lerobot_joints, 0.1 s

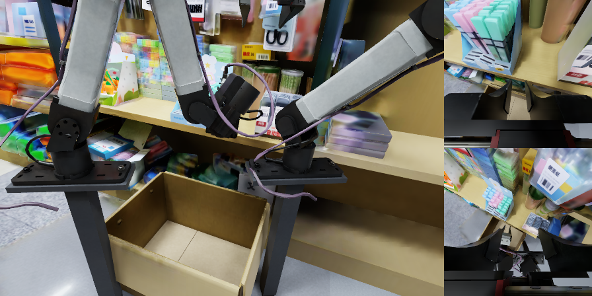R joints 40 47 73 -66 31 23, 192 -169 309, 83 2 -55, 3 -100 1, 87. L joints -81 112 37 42 -68 -25, 205 -89 33, 96 -16 -21, -19 -97 -12, 30. Camera -416 -4 285, 88 -12 -46, -11 -99 5
{"right_j1.pos": 39.6, "right_j2.pos": 47.1, "right_j3.pos": 73.4, "right_j4.pos": -66.2, "right_j5.pos": 31.0, "right_j6.pos": 22.8, "right_grip.pos": 100, "left_j1.pos": -80.6, "left_j2.pos": 112.2, "left_j3.pos": 36.7, "left_j4.pos": 41.6, "left_j5.pos": -67.6, "left_j6.pos": -24.8, "left_grip.pos": 35}

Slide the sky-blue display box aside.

{"right_j1.pos": 39.6, "right_j2.pos": 47.1, "right_j3.pos": 73.4, "right_j4.pos": -66.2, "right_j5.pos": 31.0, "right_j6.pos": 22.8, "right_grip.pos": 100, "left_j1.pos": -76.3, "left_j2.pos": 118.3, "left_j3.pos": 41.2, "left_j4.pos": 50.6, "left_j5.pos": -64.9, "left_j6.pos": -17.3, "left_grip.pos": 34}
